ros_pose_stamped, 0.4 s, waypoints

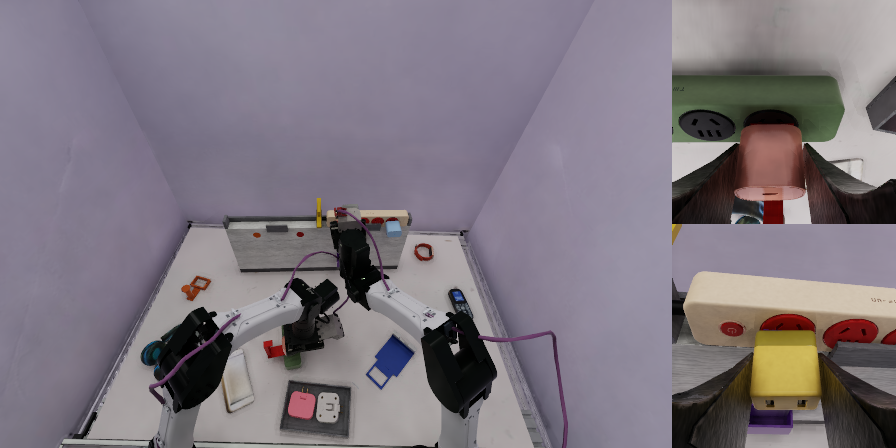R 536 -71 256, 100 3 -7, 4 -99 13, 41. L 266 84 55, -2 6 -100, -97 -23 0, 43. Camera -46 -24 880, 69 -1 -72, 1 -100 3
right_pose: {position: {x: 0.5359, y: -0.0715, z: 0.2556}, orientation: {x: 0.729, y: 0.060, z: 0.681, w: 0.034}}
right_gripper: {position: 0.0408}
left_pose: {position: {x: 0.2663, y: 0.0843, z: 0.0547}, orientation: {x: -0.783, y: 0.621, z: 0.025, w: 0.018}}
left_gripper: {position: 0.0431}

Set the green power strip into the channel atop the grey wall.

right_pose: {position: {x: 0.5305, y: -0.0773, z: 0.2397}, orientation: {x: 0.744, y: 0.058, z: 0.665, w: 0.029}}
right_gripper: {position: 0.0643}
left_pose: {position: {x: 0.2661, y: 0.0844, z: 0.0549}, orientation: {x: -0.783, y: 0.621, z: 0.025, w: 0.018}}
left_gripper: {position: 0.0000}
